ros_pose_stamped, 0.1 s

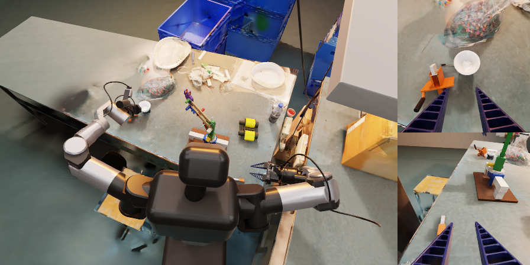R 250 -297 85, 20 93 -30, 98 -17 11, 38. L 547 402 176, 69 0 -73, -2 -100 -3, 46. Camera -172 -22 1221, 49 3 -87, 8 -100 1
right_pose: {position: {x: 0.2502, y: -0.2966, z: 0.0854}, orientation: {x: -0.598, y: -0.543, z: -0.479, w: 0.344}}
right_gripper: {position: 0.0381}
left_pose: {position: {x: 0.5466, y: 0.4017, z: 0.1759}, orientation: {x: -0.929, y: 0.016, z: -0.369, w: 0.007}}
left_gripper: {position: 0.0460}

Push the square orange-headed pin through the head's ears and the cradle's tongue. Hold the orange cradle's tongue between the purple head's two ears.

right_pose: {position: {x: 0.2313, y: -0.3037, z: 0.0753}, orientation: {x: -0.604, y: -0.548, z: -0.453, w: 0.360}}
right_gripper: {position: 0.0377}
left_pose: {position: {x: 0.5488, y: 0.4194, z: 0.1636}, orientation: {x: -0.926, y: 0.000, z: -0.378, w: 0.013}}
left_gripper: {position: 0.0465}
